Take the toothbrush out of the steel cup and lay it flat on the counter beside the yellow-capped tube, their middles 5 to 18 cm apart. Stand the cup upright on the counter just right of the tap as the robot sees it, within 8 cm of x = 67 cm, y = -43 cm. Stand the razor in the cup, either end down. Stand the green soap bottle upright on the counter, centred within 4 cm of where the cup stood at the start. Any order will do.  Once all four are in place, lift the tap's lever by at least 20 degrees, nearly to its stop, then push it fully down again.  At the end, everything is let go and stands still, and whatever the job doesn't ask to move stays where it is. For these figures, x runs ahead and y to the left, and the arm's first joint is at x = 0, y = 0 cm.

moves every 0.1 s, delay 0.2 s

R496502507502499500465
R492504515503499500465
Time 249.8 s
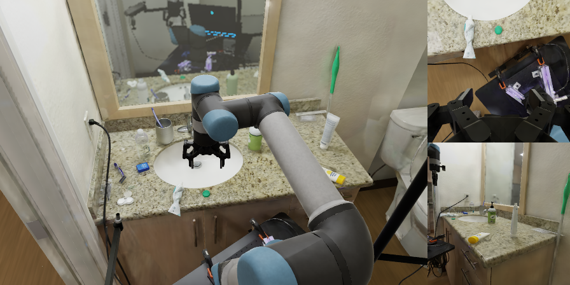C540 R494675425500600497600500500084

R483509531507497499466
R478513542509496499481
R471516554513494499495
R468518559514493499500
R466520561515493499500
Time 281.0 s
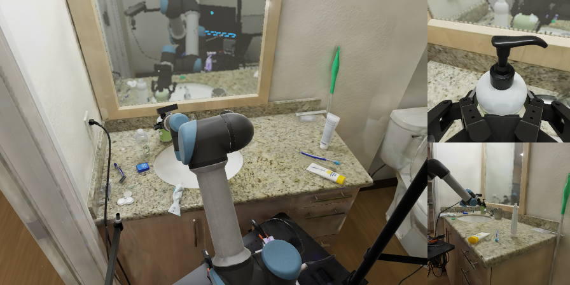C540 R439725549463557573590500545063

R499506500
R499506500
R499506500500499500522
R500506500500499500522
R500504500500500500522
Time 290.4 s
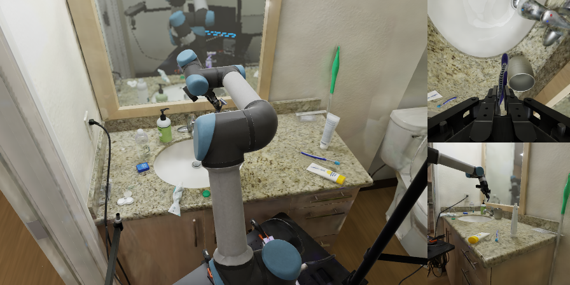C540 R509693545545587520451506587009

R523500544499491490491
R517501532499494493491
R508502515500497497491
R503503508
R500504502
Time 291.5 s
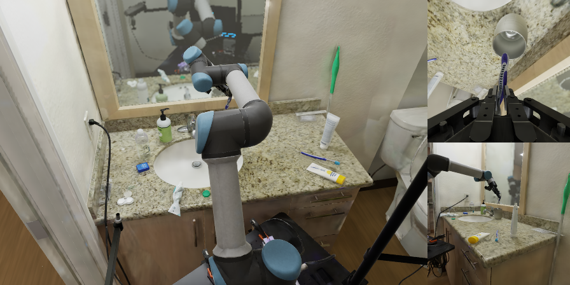C540 R519692563554580527440514579009

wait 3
R500509500
R500517500
R500531500
R500538500
R500544500
R500543500
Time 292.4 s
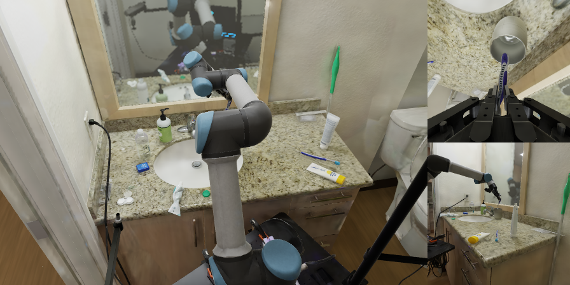C540 R519703563554580527440514579009

R500538499
R501534499
R501526499
R500521499
R500515498
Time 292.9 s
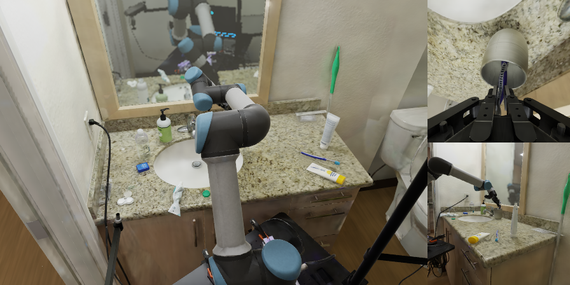C540 R519717564554580527440514579009

R500513498
R500508499
R500506499
R500504499499500499518
R500503499499500500518
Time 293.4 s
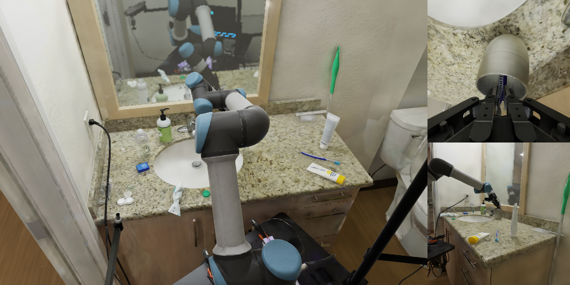C540 R519721564554580527440514579009

R500502499499500500518
R499502499500500500509
hold
hold
hold
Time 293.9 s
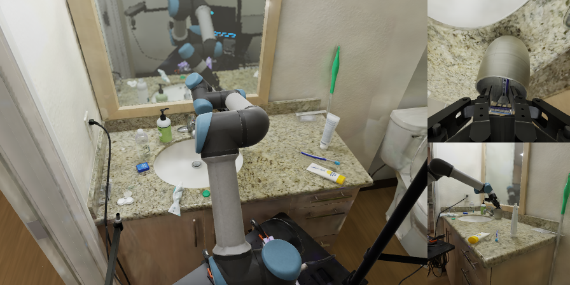C540 R519721563555579526440515579027

hold
R495493497
R490486495
R479470490501500502500
R471458487503501503500
R464457482511502513500
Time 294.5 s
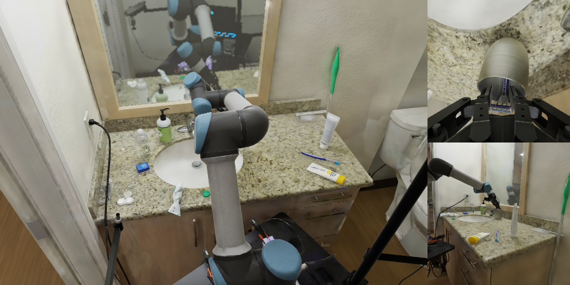C540 R516718562554580526440515579027

R463464479519503522500
R463473478524503530500
R465476478524504531500
R466488479524504531500
R467496478524505530500
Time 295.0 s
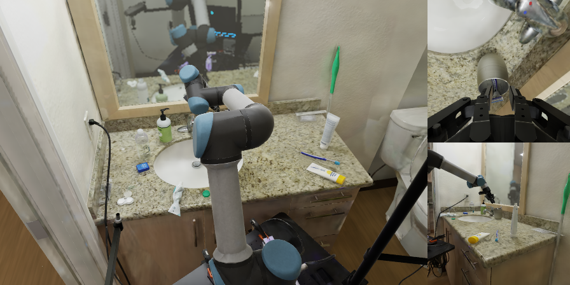C540 R498705551524584549447469579027

R467506479524504530500
R467510478524504530500
R469514480522504528500
R472515481520504525500
R479514486514503518500
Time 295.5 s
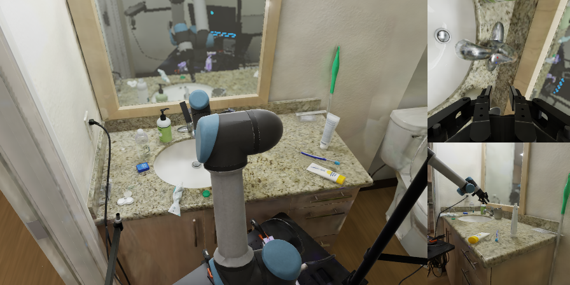C540 R484708543495567574475427564027

R485511489510501513500
R493505495504500506500
R497503498502500503500
hold
hold
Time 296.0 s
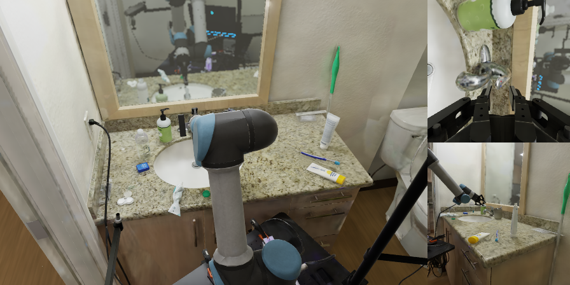C540 R478712538485554583491416553027

hold
hold
R498504507
R497508513
R496512520
R496513522
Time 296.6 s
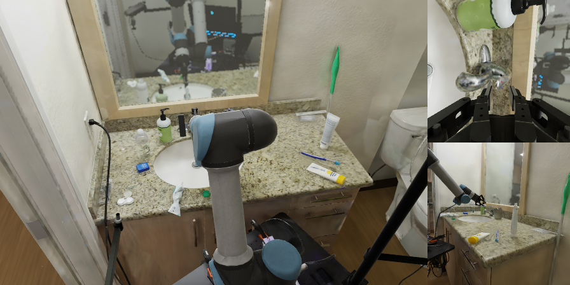C540 R477714541485553583491415553027

R496504524494500499500
R497494523489500498500
R498485521485500497500
R498483519486500497500
R499484516488500498500
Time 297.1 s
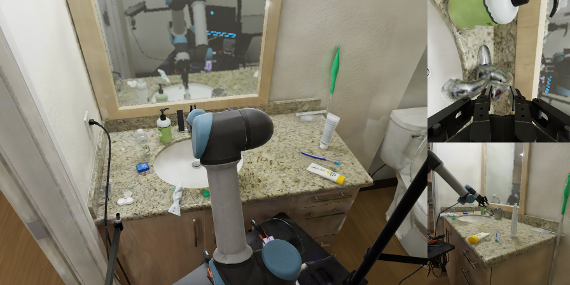C540 R475716550487563576489423562027

R499486513491500499500
R500489510494500499500
R501490509496501499500
R501493506
R501495503
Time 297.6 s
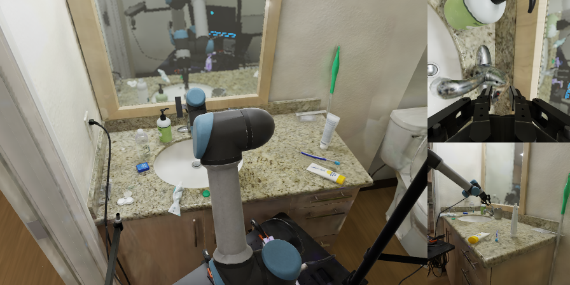C540 R474712555489575566487433574027

R501497501
R501497501
R501497501
R501497501
R501497501
R501497501
R501498501
R501498501
R500498501
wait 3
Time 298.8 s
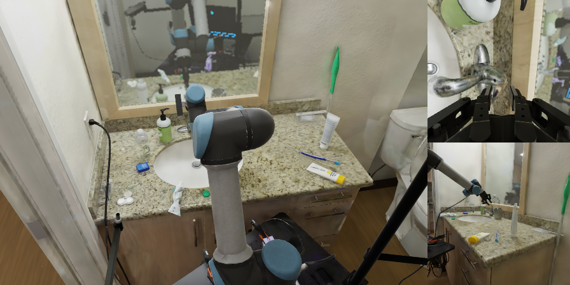C540 R475711556489575565488434574027

hold
R501502496504499501500
R501505491507499501500
R502510486512500502500
R502513483514500503500
R502515484514500503500
R501516486511500502500
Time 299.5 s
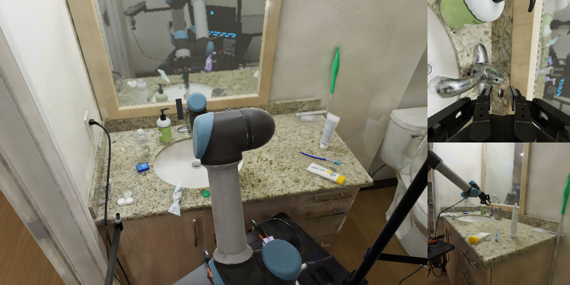C540 R476713552487565575489424564027

R501516490508500501500
R500516491506500501500
R500515493504500501500
R500514494503500500500
R499513495
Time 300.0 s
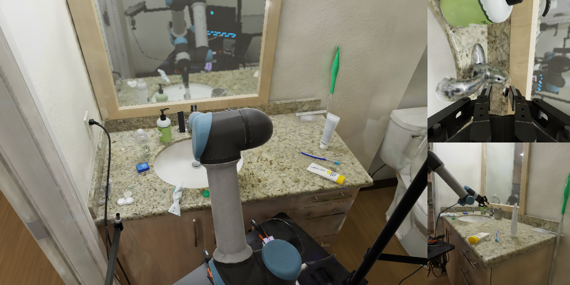C540 R476716548486552584492414551027

R499513495501499500500
R499512496
R499512496500500500500
R499511497
R500511497
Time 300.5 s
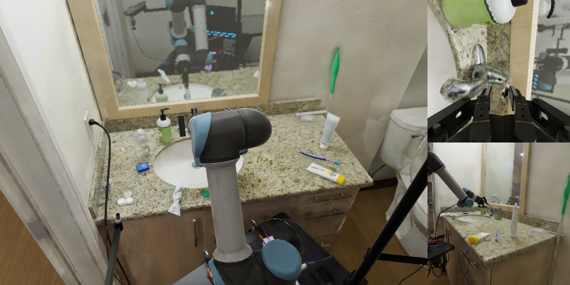C540 R476717547485548586492413548027

R499510497
R499510497
R499509498
R499509498
R499507498
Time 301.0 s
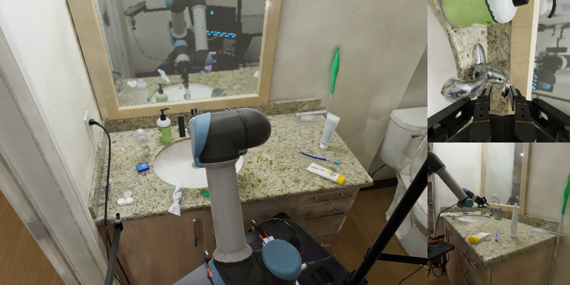C540 R476718547486548586492413548027

R500504499
R500502499
hold
hold
hold
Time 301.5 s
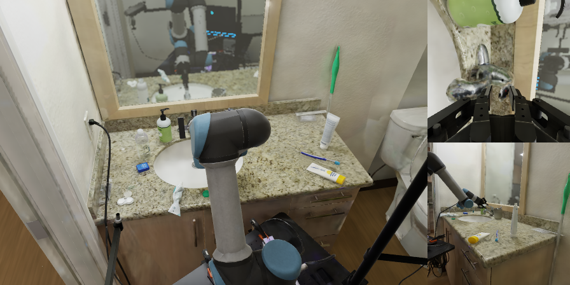C540 R476719546485549586492413549027

hold
R501493496498500500500
R501486492495500499500
R504471476496500499540
R507460463498500500540
R508449457501500500540
R507445462501500500540
R505454472501500500534
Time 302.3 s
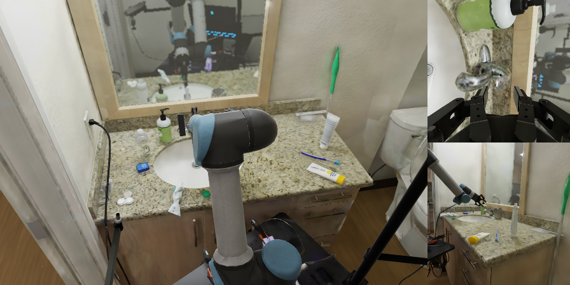C540 R479706533486554583491416553057

R503465480501500501522
R501482490501500501511
R500490496
R500496499
R500495500
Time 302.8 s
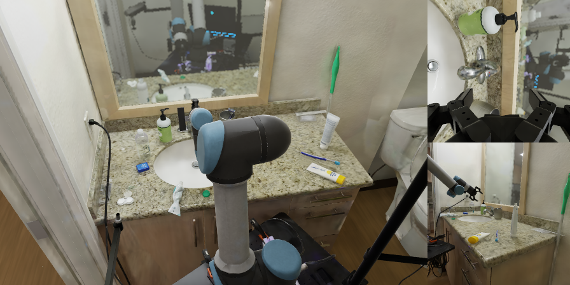C540 R480696527486554583491416553085

R500495500
R500495500
R500496500
R500497500
R500498500
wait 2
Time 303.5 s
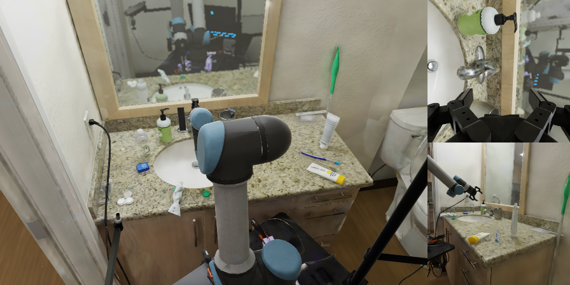C540 R480695527486553583492415553085

hold
hold
hold
hold
hold
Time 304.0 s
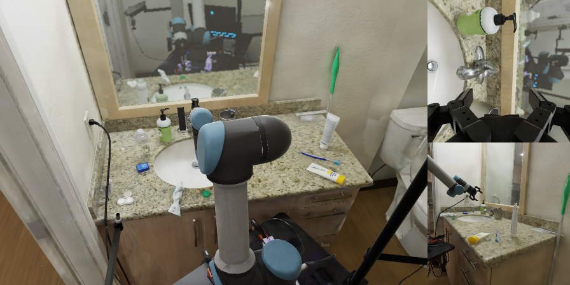C540 R480695527486553584492415552085

hold
hold
hold
hold
hold
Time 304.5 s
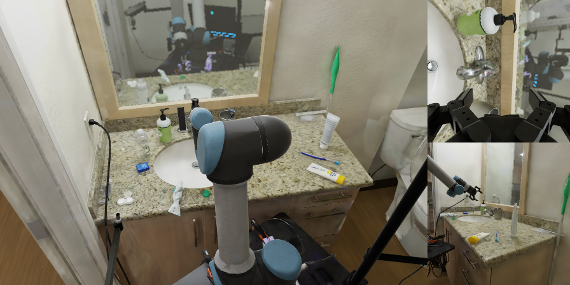C540 R480695527486553584492415552085

done
